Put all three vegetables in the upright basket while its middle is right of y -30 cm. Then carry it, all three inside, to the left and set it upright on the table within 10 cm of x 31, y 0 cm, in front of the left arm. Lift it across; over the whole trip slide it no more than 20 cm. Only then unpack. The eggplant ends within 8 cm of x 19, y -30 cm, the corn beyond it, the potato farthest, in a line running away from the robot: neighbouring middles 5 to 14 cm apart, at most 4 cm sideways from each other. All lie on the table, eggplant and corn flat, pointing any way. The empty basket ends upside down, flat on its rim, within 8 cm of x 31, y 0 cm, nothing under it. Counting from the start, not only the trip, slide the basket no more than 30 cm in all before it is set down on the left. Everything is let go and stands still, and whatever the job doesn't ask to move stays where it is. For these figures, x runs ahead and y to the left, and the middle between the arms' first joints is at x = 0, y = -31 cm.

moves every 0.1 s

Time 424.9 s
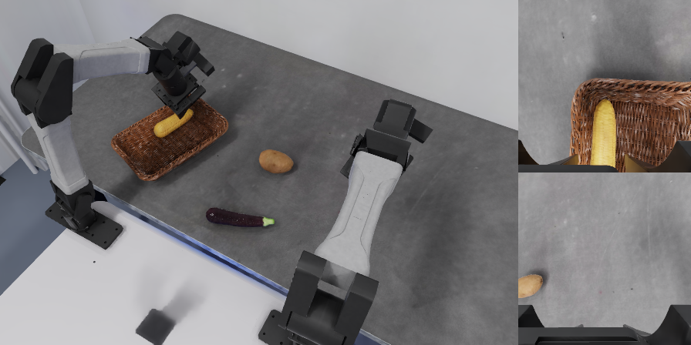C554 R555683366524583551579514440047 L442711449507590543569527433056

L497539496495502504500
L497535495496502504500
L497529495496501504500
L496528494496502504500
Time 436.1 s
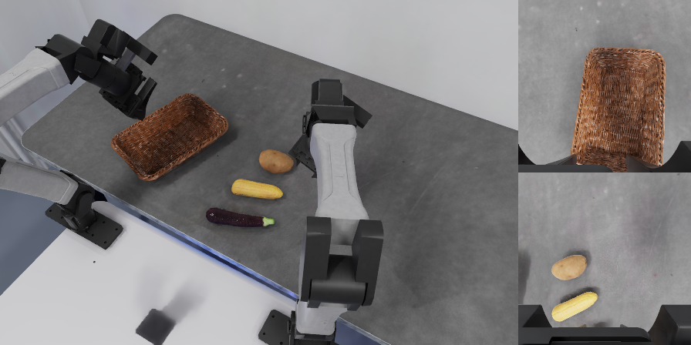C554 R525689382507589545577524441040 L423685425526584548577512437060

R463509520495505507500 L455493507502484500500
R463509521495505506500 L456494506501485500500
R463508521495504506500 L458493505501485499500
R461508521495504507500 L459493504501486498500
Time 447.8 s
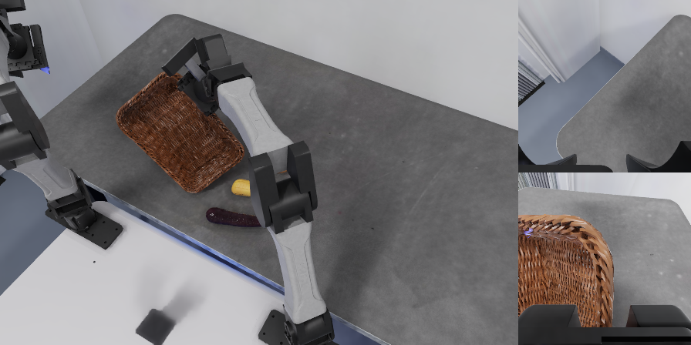C554 R466684426450566556561481577011 L362675448485575565598501522060

R482443509534481493490
R481443511535482494490
R479443512536483495490
R479444514538484495490
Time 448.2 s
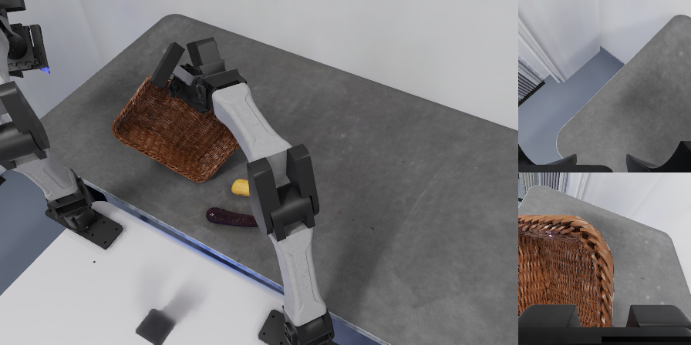C554 R461678427445557560543458580012 L362675448485575565598501522060

R478447515538486495490
R477449514539486495490
R476452515540488496490
R477455515540489496490
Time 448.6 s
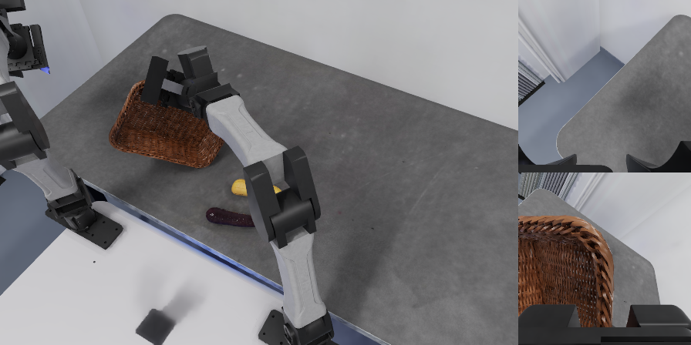C554 R454675429438545565528436572012 L362675448485575565598501522060

R479459516540492496490
R480462516540493497490
R481467514540495498490
R480471513540496498490
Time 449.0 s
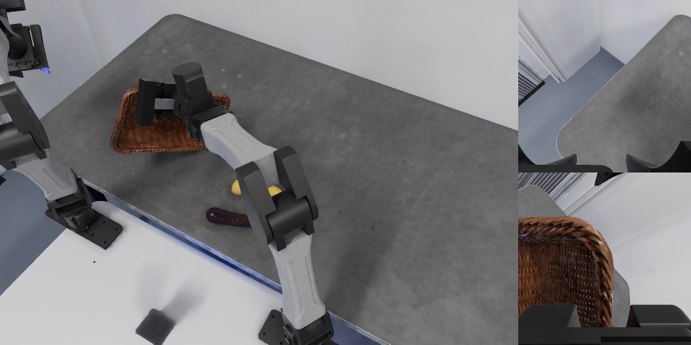C554 R448674432434530569518417553012 L362675448485575565598501522060

R479477514540497499490
R476481515541498500490
R474486516541499501490
R473487514541500501490
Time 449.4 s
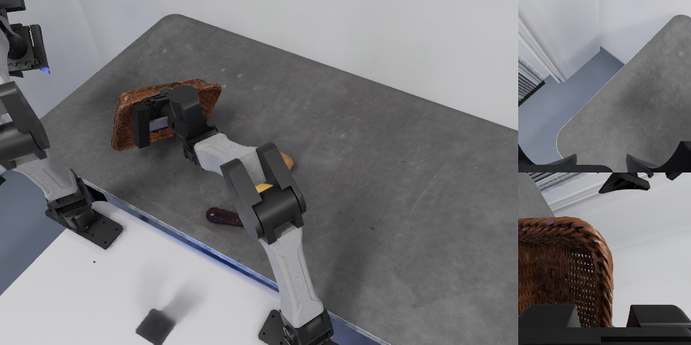C554 R441678436432511573513405527012 L362675448485575565598501522060

R471492512539501502490
R471495510536502503490
R476490508530503503490
R479489507523503504490
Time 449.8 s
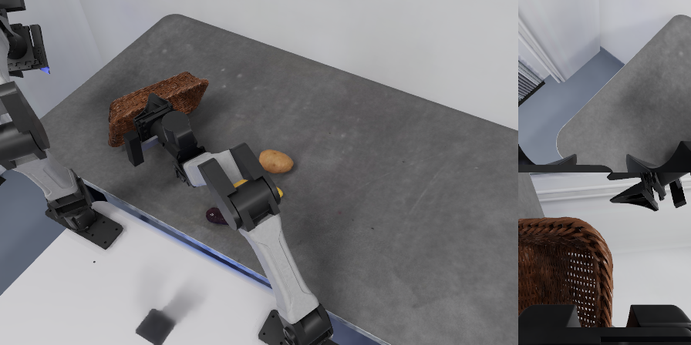C554 R432685439432493573511401500012 L362675448485575565598501522060

R482488506516502505490
R484488506513502505490
R486489504511501505490
R487490503510501504490
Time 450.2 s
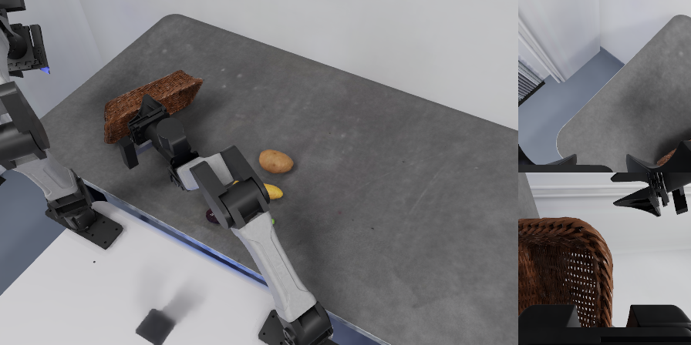C554 R428687441433487573511401493012 L362675448485575565598501522060

R488490502509501504490
R489491501508501504490
R489492501507500503490
R489493501507500503490
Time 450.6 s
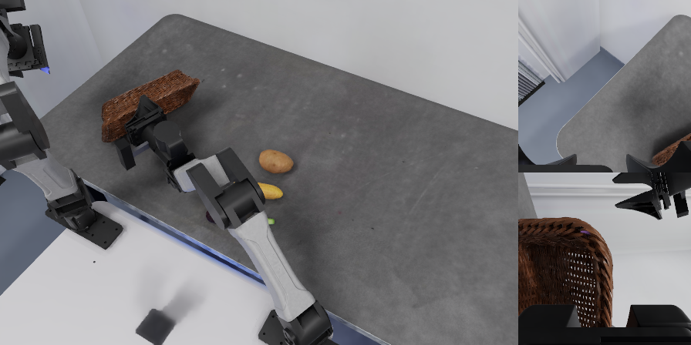C554 R426688441433485573512401490012 L362675448485575565598501522060

R489494501507500503490
R490494500506500503490
R493493500505500503490
R494492499504500503490
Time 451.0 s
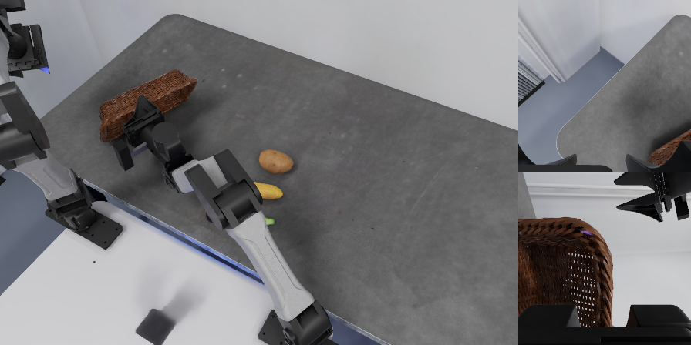C554 R425688442433483573512401488012 L362675448485575565598501522060

R495492500504500503490
R495492500504500503490
R495492500504500503490
R496492499504500503490
R497491498503500503490
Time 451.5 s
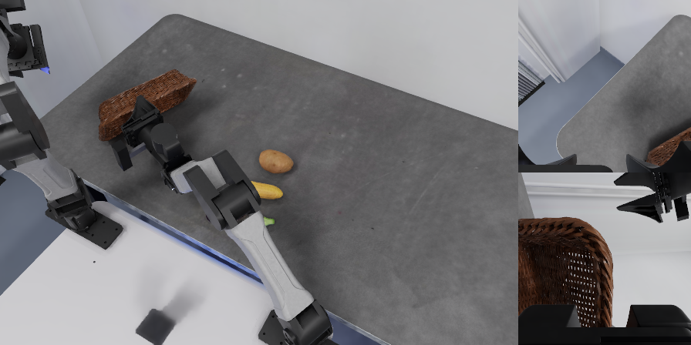C554 R423689442434482573512402487012 L362675448485575565598501522060

R498491499503500502490
R500491499503500502490
R500491500
R501491500
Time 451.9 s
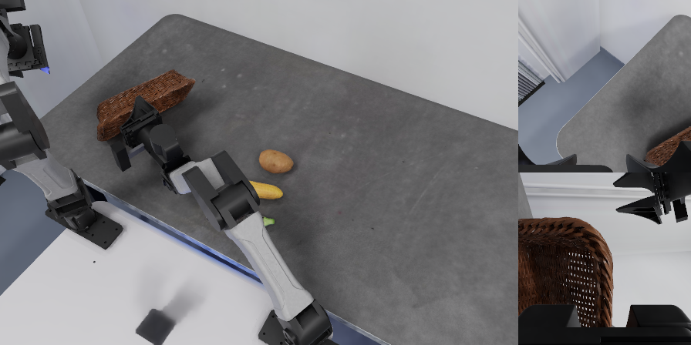C554 R423689442434481572513402486012 L362675448485575565598501522060

R501491500
R502492500
R501494500
R501495500
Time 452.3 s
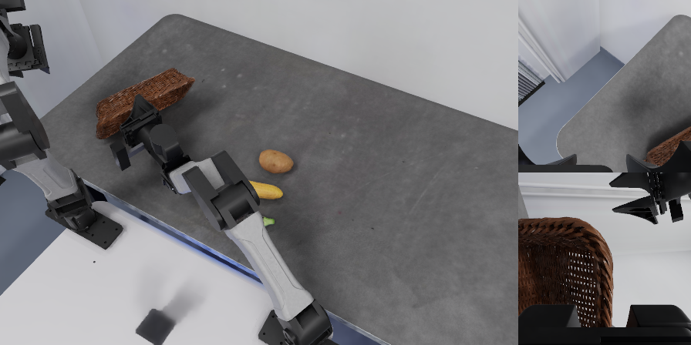C554 R423687441434479572514402485012 L362675448485575565598501522060

R501497500
R501498500
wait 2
R496503505
R491507511
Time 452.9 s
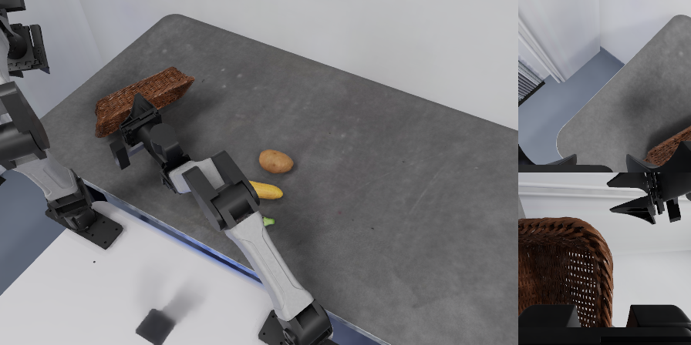C554 R422686442434477572516403483012 L362675448485575565598501522060

R495511507499500499490
R500520500497500497490
R508524492494499497514
R513525487492499498508
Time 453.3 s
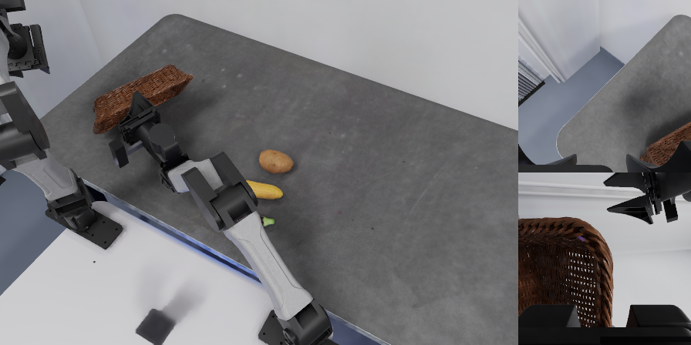C554 R422688442434476571516403482019 L362675448485575565598501522060

R516521484491499500516
R518508484491499503500
R519495485490499508516
R521490486488500512507
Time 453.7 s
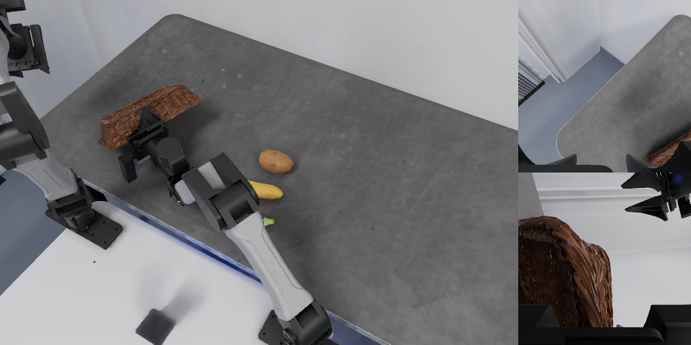C554 R426696437434482573517402491036 L362675448485575565598501522060

R522492487486502515514
R523499488485502516507
R523508490483505517514
R524514491481506517507
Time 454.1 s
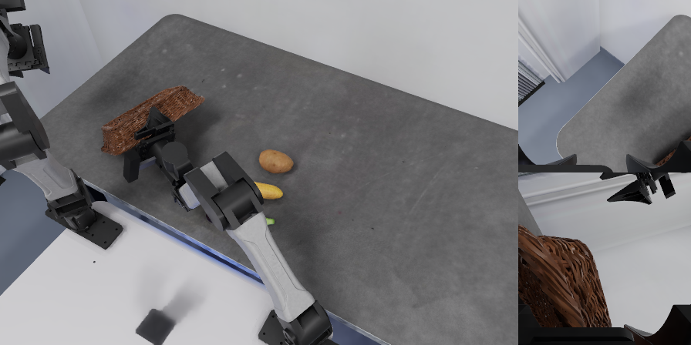C554 R432697434439480577532405501053 L362675448485575565598501522060

R524518491480508517510
R524519490479509518500
R522519490479511518512
R520520491479513518509
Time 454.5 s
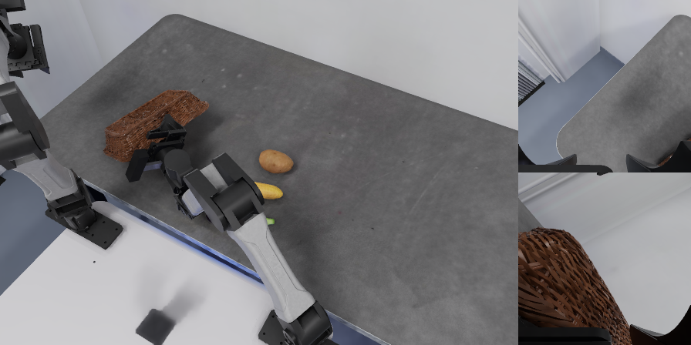C554 R438703433450484585548413512067 L362675448485574565598501522060

R518522491479514516509
R518525491477515515500
R518530491476515512500
R517534491474514510500
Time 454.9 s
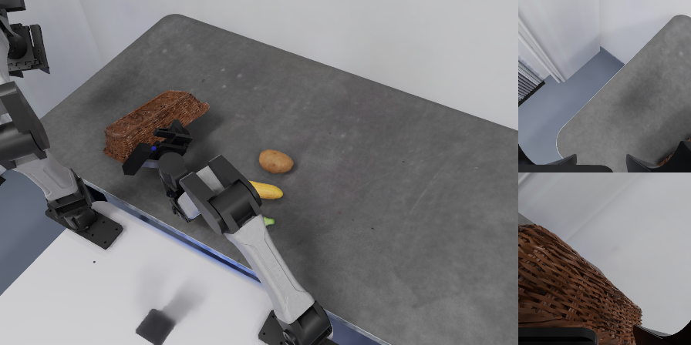C554 R441707432462488592563424516073 L362675448485574565598501522060

R517537491472513508500
R517539490470512507500
R518538488469510506500
R518536485468508505500
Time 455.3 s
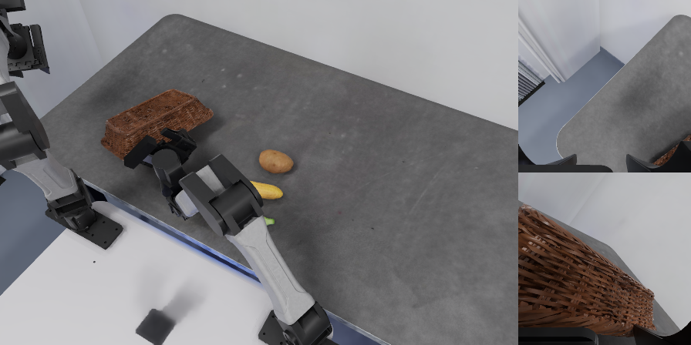C554 R444716430473506596573437525073 L362675448485574565598501522060

R521527480475506503500
R525520475482504500500
R529516471487503498500
R530516470489502497500
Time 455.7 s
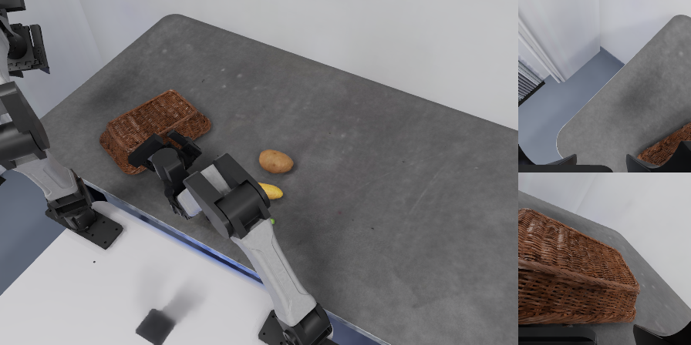C554 R448719425474517595576443531073 L362675448485574565598501522060

R530498470485502498500
R530481471482503499500
R529461471477503500500
R530454471472503500500
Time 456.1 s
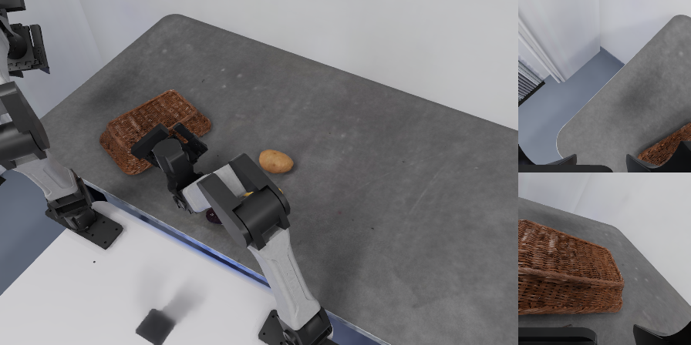C554 R453709420476522594579447532073 L362675448485574565598501522060

R532464467467502498500
R531474464462501496500
R526504464466499493500
R521529465470498491500
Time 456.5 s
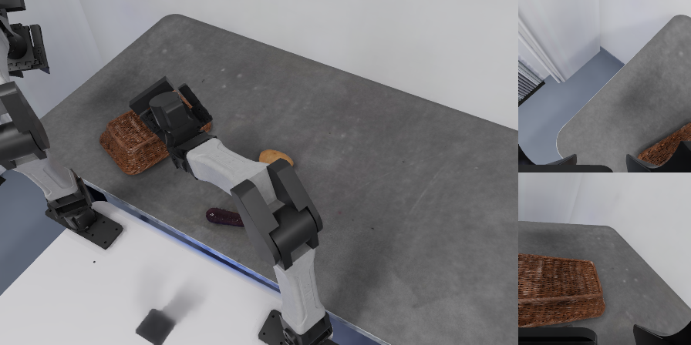C554 R457683419477532592584458535073 L362675448485574565598501522060

R518547466475497490500
R516548471478497491500
R513538476483498493500
R512533479485499494500
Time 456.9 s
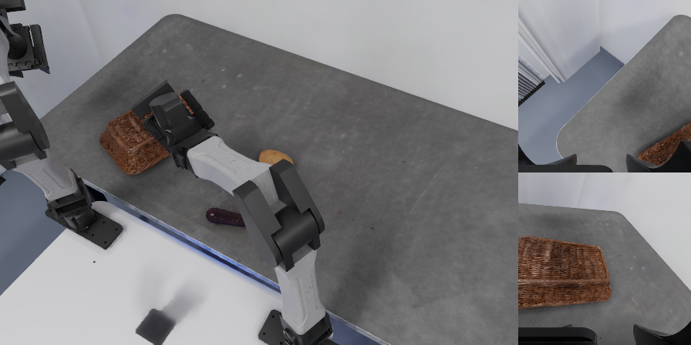C554 R459688414477544587582460542073 L362675448485574565598501522060

R512529481487499494500
R512524484489499494500
R510516488492500496500
R507507492496500497500
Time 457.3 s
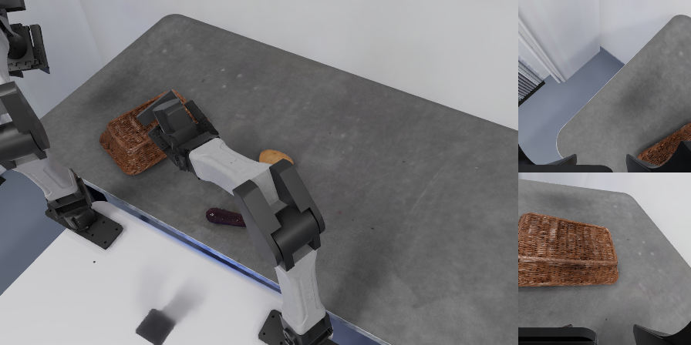C554 R462695410479553582580461546073 L362675448485574565598501522060

R503500496
R501496499
R499493501
R499494501
